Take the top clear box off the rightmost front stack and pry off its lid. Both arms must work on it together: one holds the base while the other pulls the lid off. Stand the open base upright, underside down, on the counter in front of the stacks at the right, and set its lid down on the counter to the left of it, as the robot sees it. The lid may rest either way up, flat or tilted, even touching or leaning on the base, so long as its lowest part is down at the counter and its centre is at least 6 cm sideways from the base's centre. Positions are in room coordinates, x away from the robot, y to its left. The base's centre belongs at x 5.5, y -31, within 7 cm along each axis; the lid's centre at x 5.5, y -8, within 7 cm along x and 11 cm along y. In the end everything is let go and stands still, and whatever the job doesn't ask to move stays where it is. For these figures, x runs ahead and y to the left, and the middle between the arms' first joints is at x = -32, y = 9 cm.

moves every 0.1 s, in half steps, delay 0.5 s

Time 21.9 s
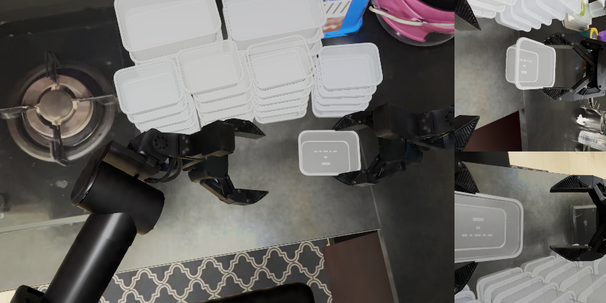C576 R546726304436577501501500600081e625644233 L522725300582558500501499400104e434682221

R488510497 L514504501
R488508497 L514504499e497492514
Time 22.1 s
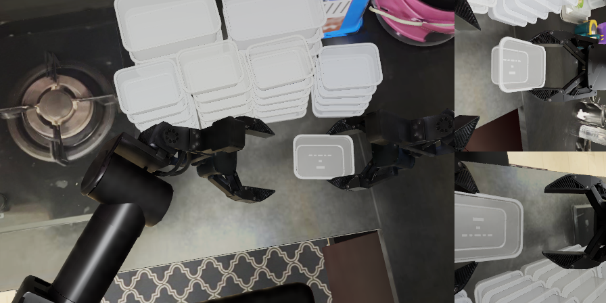C576 R544728303436577501502500600081e625645233 L525725300582557499499500400104e435681223

R492506499 L510504501e490490515
R492506499 L504506502
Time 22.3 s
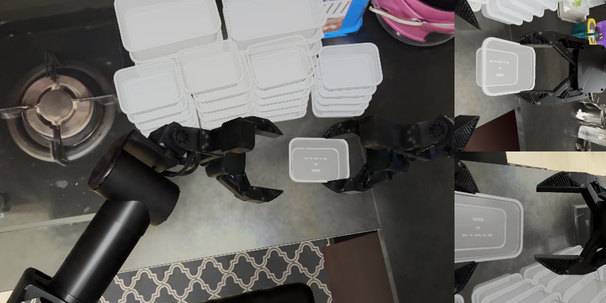C576 R542730302436577501502500600081e624646233 L528726300582557499498501400104e435680225

R492506499 L506504503
R492506499 L510504499
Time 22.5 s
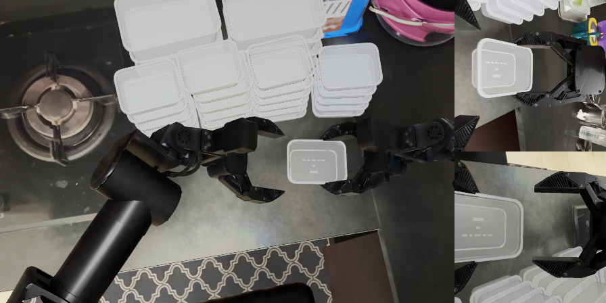C576 R541731301436577501502500600081e624647233 L529726300582558499498500400104e435680225

R492506499 L512504499
R494504501 L508504501e493490513
